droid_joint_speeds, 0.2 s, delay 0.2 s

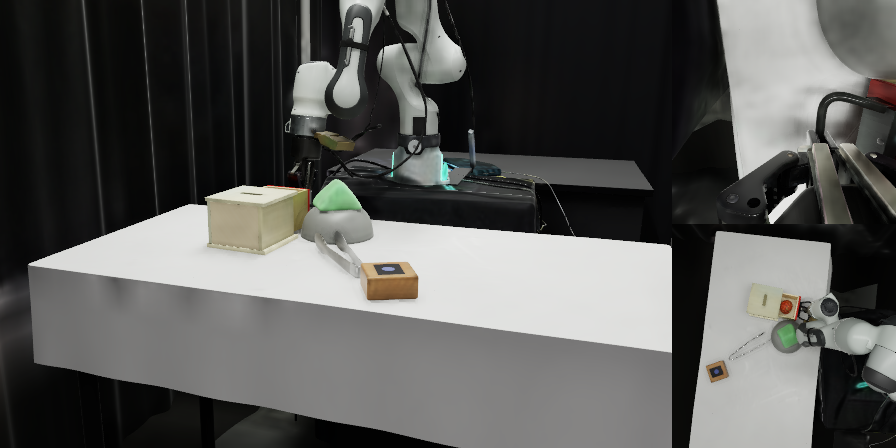R joints -9 15 -13 -154 51 176 22, 351 -218 45, 13 -8 -99, 99 -7 14, 9. Camera 1807 382 390, -92 -32 -24, -33 94 0

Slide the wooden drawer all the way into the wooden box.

[0.00, 0.01, 0.00, 0.00, 0.01, 0.00, -0.01, 1.00]
